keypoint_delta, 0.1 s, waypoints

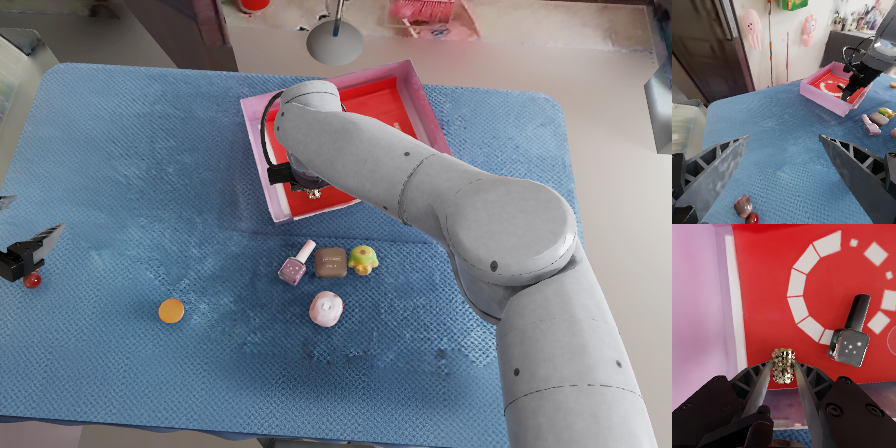R -40 813 419, -4 99 17, 98 0 20, 24. L -403 647 287, 38 56 74, 89 0 -46, 83. Camera 841, 0 92 39, 100 0 0

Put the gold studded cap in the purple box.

R499500500484501499519500506
